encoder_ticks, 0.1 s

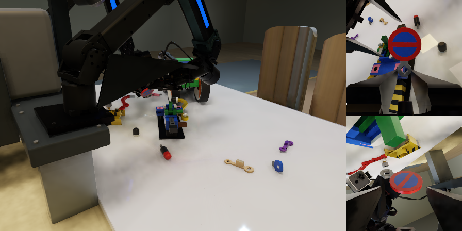R joints 13 146 97 -69 -55 -106, 318 -35 145, -46 75 -48, -89 -36 29, 63. L joints -11 133 61 -2 61 -75, 322 27 111, -8 -87 -49, -85 32 -42, 21. Camera -146 -737 383, 56 74 -37, 79 -61 0
2194,3711,3146,1265,1428,842,63,1918,3564,2739,2024,2737,1191,21

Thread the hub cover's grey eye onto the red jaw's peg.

2192,3709,3144,1262,1427,842,64,1919,3561,2737,2028,2737,1192,10
